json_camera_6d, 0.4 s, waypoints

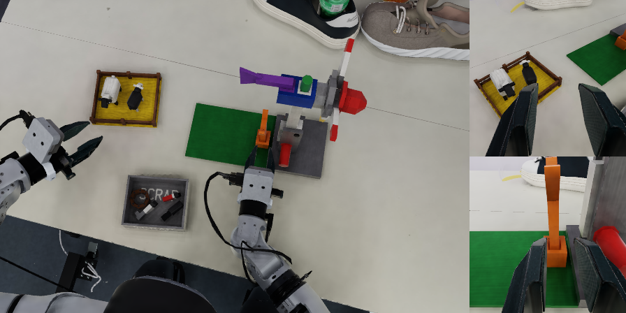R 52 -8 931, 17 -91 39, 98 16 -6, 22. L -251 -41 856, 67 -52 52, 70 68 -22, 34. Camera 947, 0 -29 -96
{"right": {"position": [0.052, -0.008, 0.931], "rotation": [0.006, -0.392, -0.920, 0.985, 0.161, -0.062], "gripper": 0.022}, "left": {"position": [-0.251, -0.041, 0.856], "rotation": [0.243, -0.511, -0.824, 0.697, 0.683, -0.218], "gripper": 0.034}}

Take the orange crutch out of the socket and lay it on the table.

{"right": {"position": [0.056, -0.044, 0.943], "rotation": [-0.027, -0.385, -0.923, 0.985, 0.149, -0.091], "gripper": 0.022}, "left": {"position": [-0.250, -0.041, 0.856], "rotation": [0.242, -0.513, -0.823, 0.698, 0.682, -0.220], "gripper": 0.034}}
